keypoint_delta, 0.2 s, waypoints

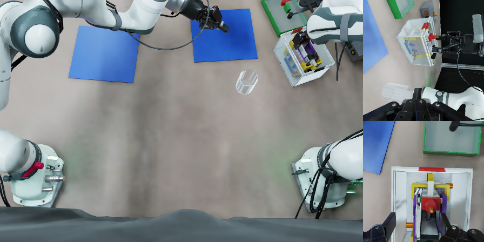R 472 999 610, -4 100 3, 93 3 37, 70. L 164 945 639, 87 36 -34, 34 -93 -12, 0. Camera 1146, 1 96 29, 100 -1 0

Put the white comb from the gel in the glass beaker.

R499498490506502492516498492 L501500500501495500498504501
